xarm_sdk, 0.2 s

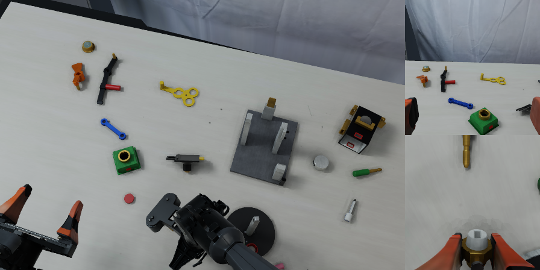R 210 13 35, -1 0 -100, 92 -40 -1, 25. L 187 284 203, 99 -7 -11, -6 -100 6, 100. Camera 68 -32 895, 41 10 -91, 25 -97 0
right.set_servo_cartesian([210.2, 13.2, 34.7, -179.5, 0.2, 66.7])
right.set_gripper_position(212)
left.set_servo_cartesian([186.5, 283.9, 203.0, 152.3, -83.2, 24.0])
left.set_gripper_position(850)

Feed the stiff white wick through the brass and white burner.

right.set_servo_cartesian([210.2, 15.1, 34.4, -179.8, -0.5, 68.2])
right.set_gripper_position(0)
